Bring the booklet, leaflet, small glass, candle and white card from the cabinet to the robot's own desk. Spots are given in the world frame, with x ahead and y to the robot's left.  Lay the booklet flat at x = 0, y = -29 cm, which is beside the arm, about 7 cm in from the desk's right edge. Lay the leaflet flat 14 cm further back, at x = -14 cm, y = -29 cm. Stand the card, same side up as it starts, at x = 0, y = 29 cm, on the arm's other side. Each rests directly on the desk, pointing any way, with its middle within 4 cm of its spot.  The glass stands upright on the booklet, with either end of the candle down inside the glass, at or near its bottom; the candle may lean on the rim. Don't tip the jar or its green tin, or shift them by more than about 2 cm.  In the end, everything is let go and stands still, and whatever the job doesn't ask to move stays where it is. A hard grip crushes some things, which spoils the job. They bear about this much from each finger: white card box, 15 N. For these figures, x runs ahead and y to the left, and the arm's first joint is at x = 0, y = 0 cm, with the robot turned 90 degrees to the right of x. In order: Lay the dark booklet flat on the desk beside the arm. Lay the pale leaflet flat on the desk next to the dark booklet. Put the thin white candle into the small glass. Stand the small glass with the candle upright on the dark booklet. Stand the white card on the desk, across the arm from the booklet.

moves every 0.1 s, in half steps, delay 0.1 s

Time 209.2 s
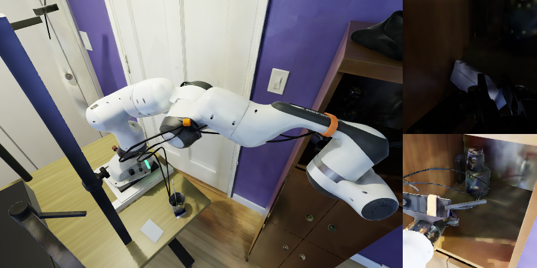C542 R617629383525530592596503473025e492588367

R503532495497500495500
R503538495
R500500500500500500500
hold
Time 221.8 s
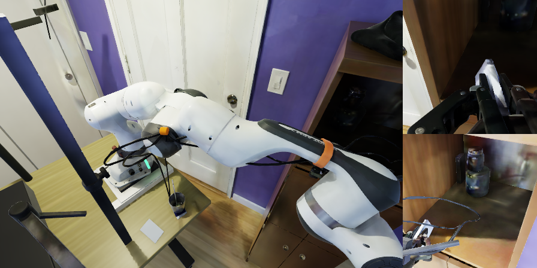C542 R599627353527530592596503471021e483587355

R421506456501488494500
R438504466501490494500
R430506480501488494500
R421510496501486494500
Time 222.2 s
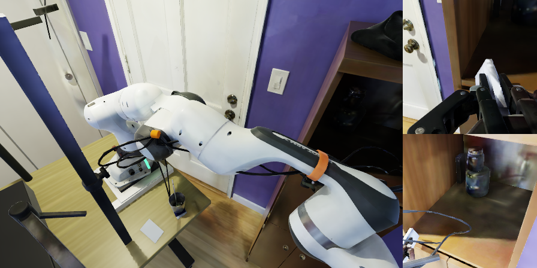C542 R589628347522530593597503476020e480587352

R408516508501482494500
R422510511501486494500
R417506524501484494500
R411504535501484494500
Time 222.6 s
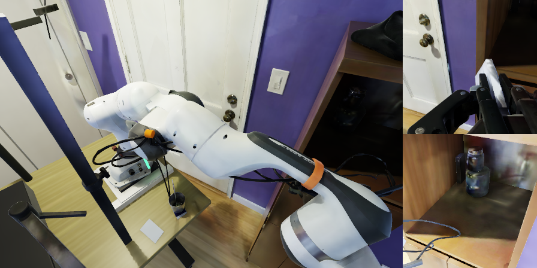C542 R580631347515529594599503484020e478584351

R401508546501480494500
R417504540501486494500
R416504549501486496500
R412506556501484496500
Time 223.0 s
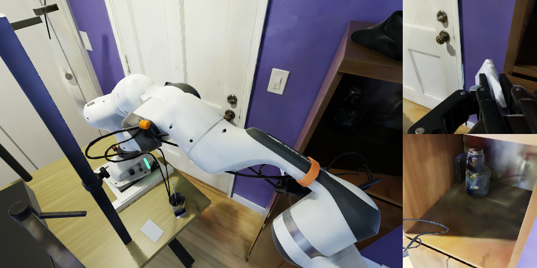C542 R570634351507529595600503492020e475577352

R403510564501482494500
R418506555501484494500
R416506557501484494500
R413506562501482494500
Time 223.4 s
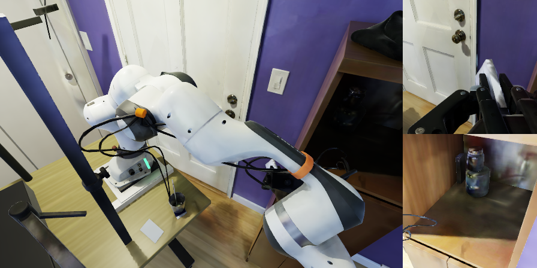C542 R561637356499529596600503500020e473571354

R406510567501480494500
R423506560501484494500
R421506562501482494500
R418508567500480492500
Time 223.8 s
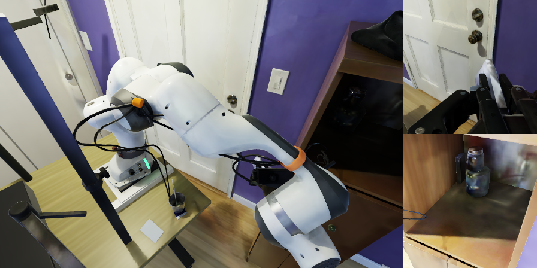C542 R550639363491528595600503509020e472566356

R412512574498476492500
R426508565500480492500
R424508567500478492500
R423510568500478492500
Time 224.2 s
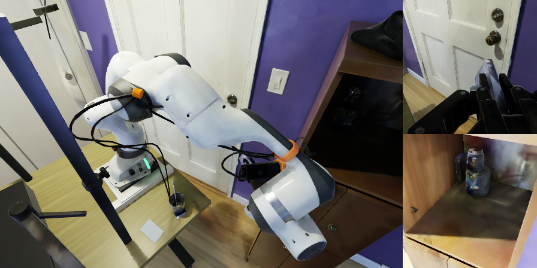C542 R540642370480528594598503520020e470561360

R414514574498474492500
R430510562498480492500
R428510567498478492500
R424514567498476490500
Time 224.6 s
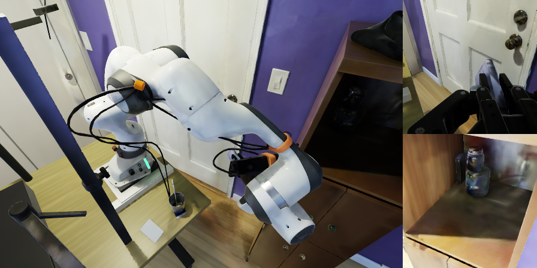C542 R531644377470527591595504530020e470558363

R418518573498474490500
R431516562498478490500
R430518564497478488500
R426520565497476488500
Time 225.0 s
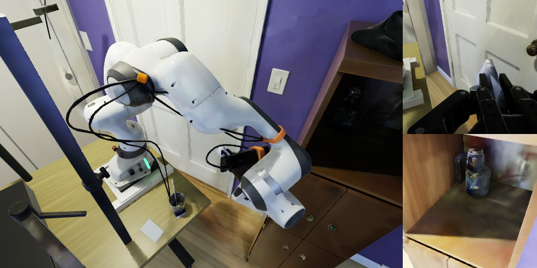C542 R520646385458526587590504543020e469554366

R419524571497472488500
R431520562497476488500
R430520564497474488500
R426520565497472488500
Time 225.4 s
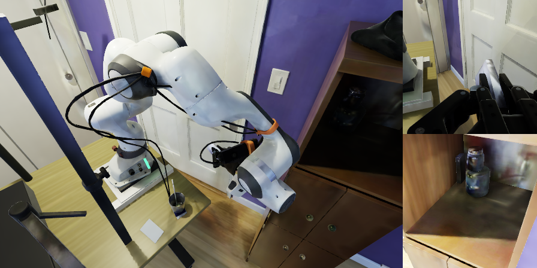C542 R511649392447525581584504554020e469551370

R417522569497470488500
R431520558497476488500
R427520561497474488500
R423520562499472488500
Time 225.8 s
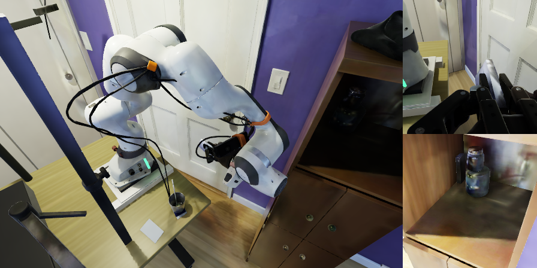C542 R503652400437525574577504564020e469549374

R414524566499468488500
R428520554499474488500
R424520555499474488500
R420520556499472488500
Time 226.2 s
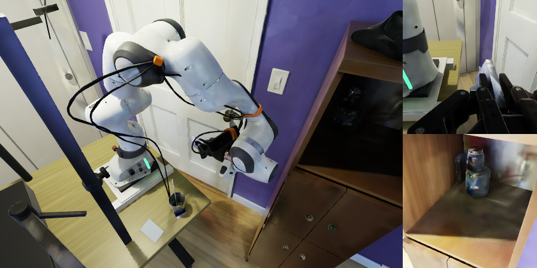C542 R493655407428525565567504574020e469547378

R413524560499468488500
R427520550499474488500
R423520551501472487500
R419520550501472487500
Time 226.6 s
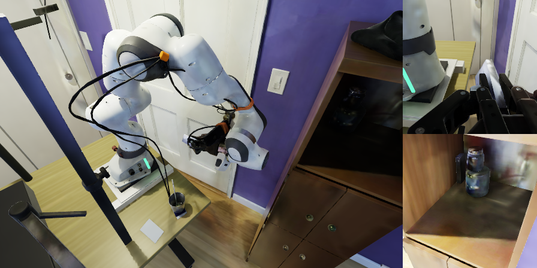C542 R485657414421525556558504581020e469545382

R411524552501470487500
R425520541501476487500
R421520542501474487500
R419520542501472487500
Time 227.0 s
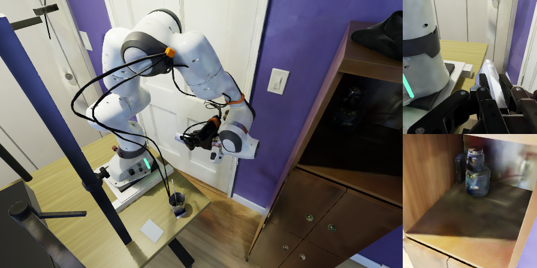C542 R475660421414524545547503588020e469544387

R410524546501470487500
R426520536501476487500
R422520535503476487500
R417522534503474487500
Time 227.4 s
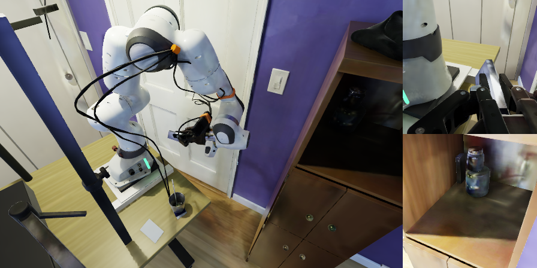C542 R465663428410525535537503593020e469543391

R408524538504472489500
R426520526502476489500
R422520527502476489500
R420522527504476489500
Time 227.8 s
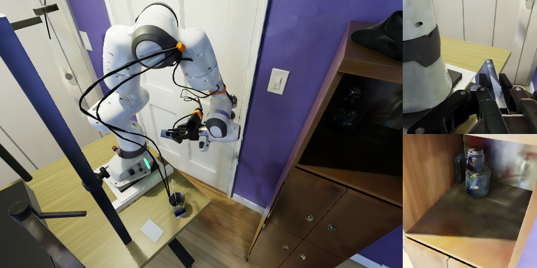C542 R456666433406525525526502596020e469542395

R409526532504474489500
R401528536504472489500
R397528536504472491500
R398528538502474491500
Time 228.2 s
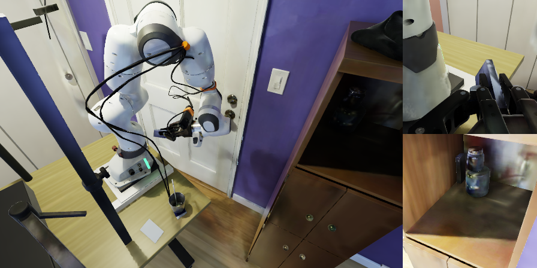C542 R446669437404526514515502599020e470542399

R398528538503478493500
R399528542503480493500
R401528542503482495500
R398530540501484496500
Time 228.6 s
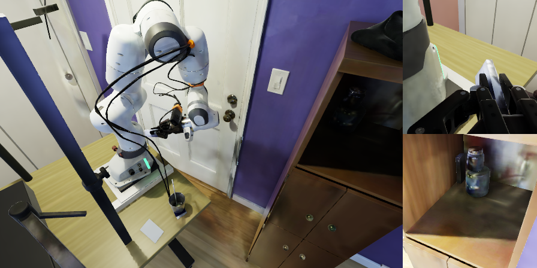C542 R431673443404528500500501600020e471542405

R396530539501484496500
R398528538502486498500
R397528536502486498500
R397528534502486498500
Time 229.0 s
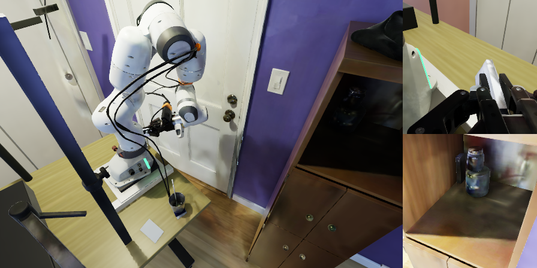C542 R420676447404528491491500600020e474545410

R401526534502486498500
R398526532502486498500
R398526532502486498500
R414522527500490498500
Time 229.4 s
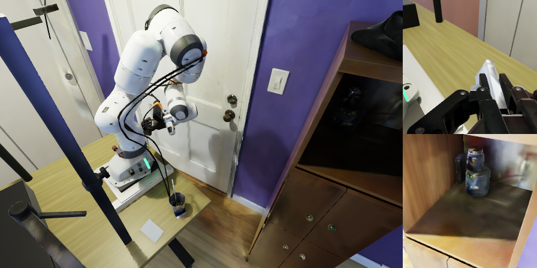C542 R407680451406528483482500598020e480550416

R412522527500488500500
R408522528500488500500
R430516525502492500500
R428518528502492500500
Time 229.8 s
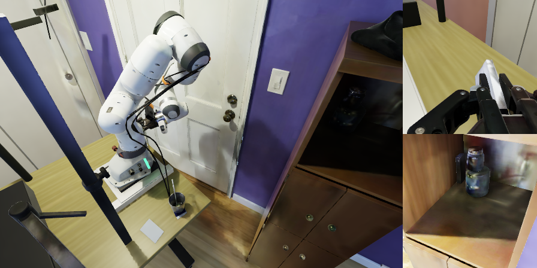C542 R394684454408528474473501596020e484558425

R429520530502492498500
R425522531502492498500e501542573
R420524529502490498500
R422524525502490500500
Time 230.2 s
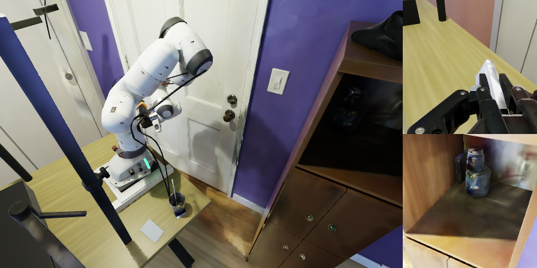C542 R385687457409528469468500595020e486565434

R427526524502492498500
R438526517500496500500
R448528513500498500500
R459534507
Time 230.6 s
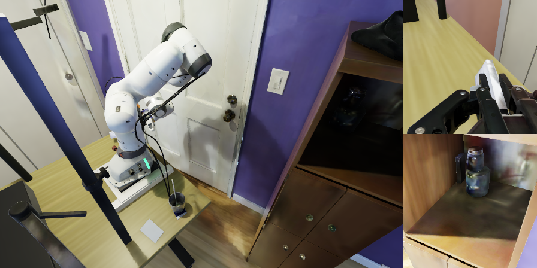C542 R377690459411529464463500593020e486571443

R464538502
R467540497
R468540495
R475530497
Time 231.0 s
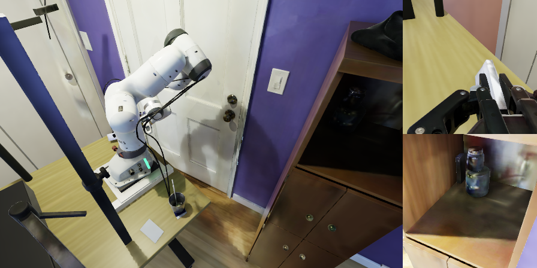C542 R372696459411528464463502593020e486578448

R483518498
R490508500
R496504499506500499500
R498504498507500496500
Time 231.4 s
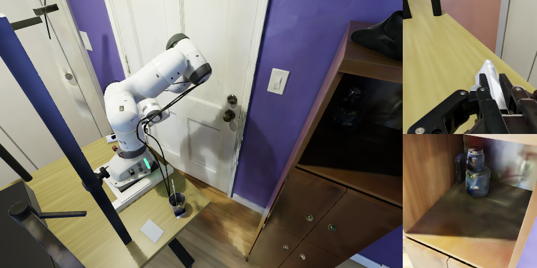C542 R370698459410527464464502593020e487582450

R498502498507500496500
R497500497506498499540
R494498493504498499540
R495496495502500500540
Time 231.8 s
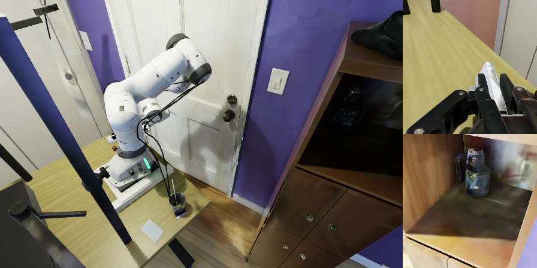C542 R370699459411528465463500593033e487582451

R497496497502500498538
R500496498500500498528
R504496499500500498519
R506498501500500498509
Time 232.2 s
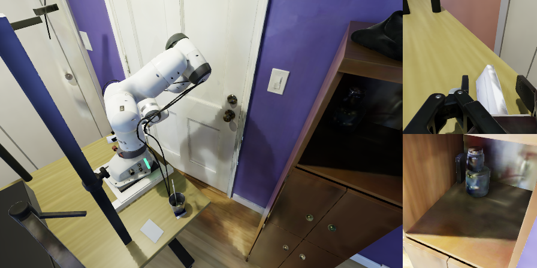C542 R369698459411528465463500593071e486581451

R506498501
R504498499
hold
hold
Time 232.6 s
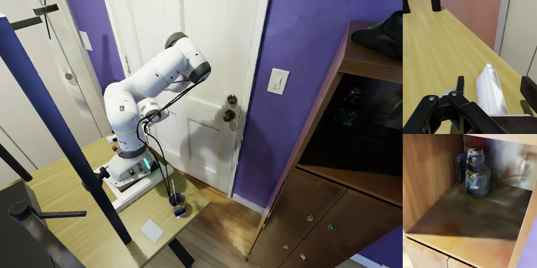C542 R370698459411529465463500593071e486580451

hold
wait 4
R534474515
R570448530
R603424541
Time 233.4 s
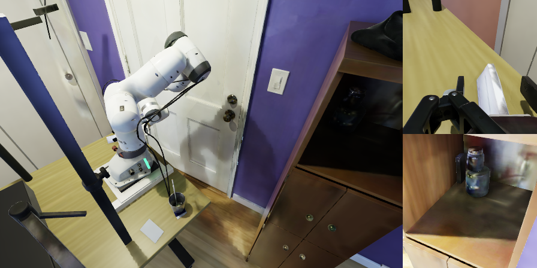C542 R371697459411529465463500593071e486578450

R627412548
R601434533
R567460514
R529482500495496497500
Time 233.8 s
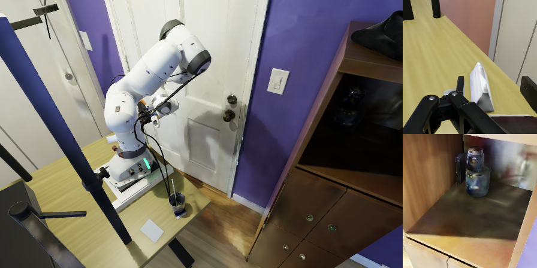C542 R386687466410530467465498594071e484566440

R507492494496496499500
R501496496
hold
R504502499
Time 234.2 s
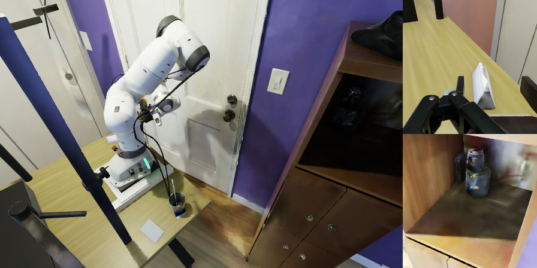C542 R387685466411529466464500593071e483563439

R504504499
R504504501
R503502503
R503502503
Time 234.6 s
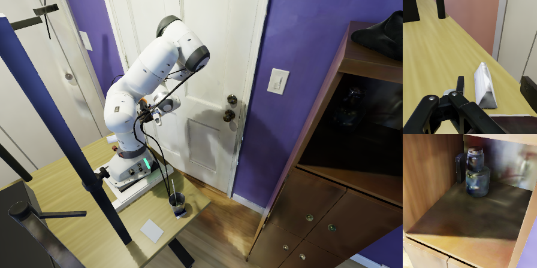C542 R387685465411530465463500593071e483563439

R503502503
R501502504
hold
hold
hold
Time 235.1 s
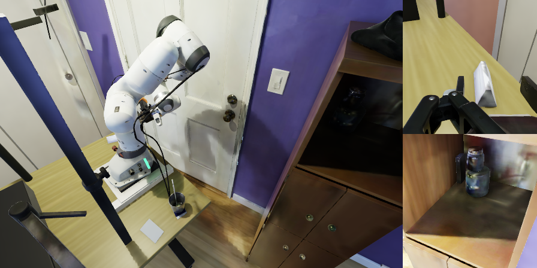C542 R387686466411530465464500593071e483563439

hold
hold
hold
hold
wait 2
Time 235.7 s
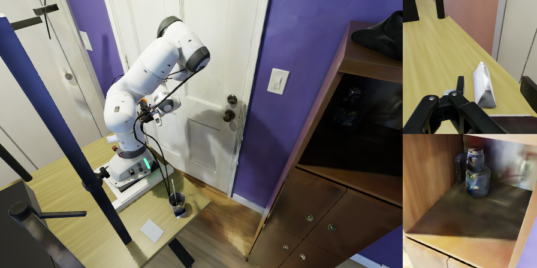C542 R387686466411529465464500593071e483564439

hold
hold
hold
hold
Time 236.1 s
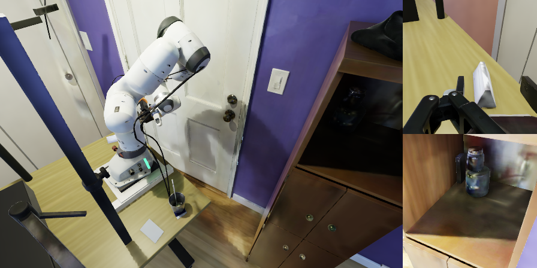C542 R387686466411529465464500593071e483564439

hold
hold
hold
hold
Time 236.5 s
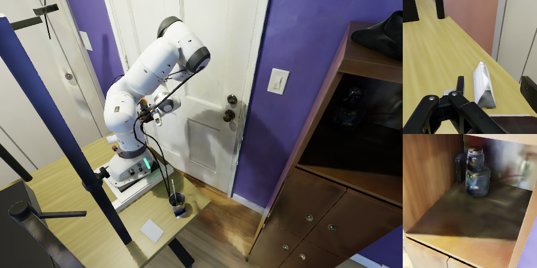C542 R387686466411529465464500593071e483564439

hold
hold
hold
hold
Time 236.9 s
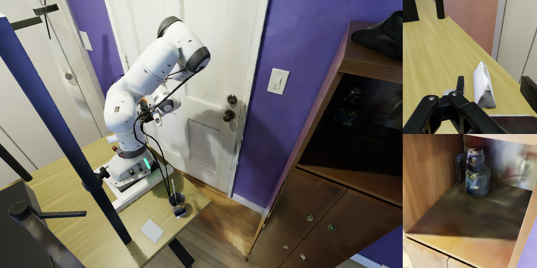C542 R387686466411529465464500593071e483564439

done
